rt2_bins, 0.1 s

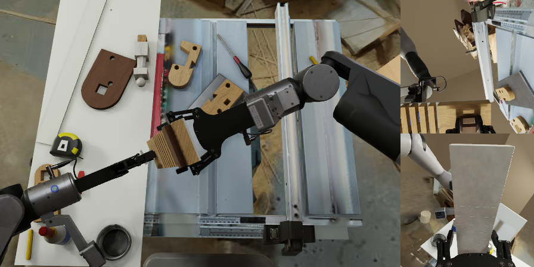R 359 78 296, -40 91 -13, 85 42 30, 69. L 370 139 188, 44 -89 -13, 22 24 -94, 32. Camera 172 32 909, 33 0 -95, 1 -100 0

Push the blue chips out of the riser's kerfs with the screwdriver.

0 131 125 128 128 127 126 0 128 128 128 128 128 128 255
